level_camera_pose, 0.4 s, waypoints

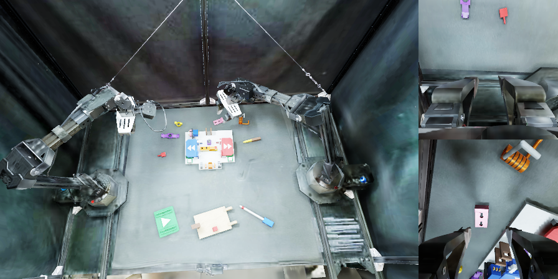R 43 981 592, -22 97 -12, 44 -1 -90, 48. L -321 833 456, 0 100 -1, 7 -1 -100, 25. Camera 1036, -2 90 43, 100 2 0
R511745398478597488544499410048 L420708364500600499507499400025

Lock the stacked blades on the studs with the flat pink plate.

R510746400476597489542500409048 L417713364500600499507499400026
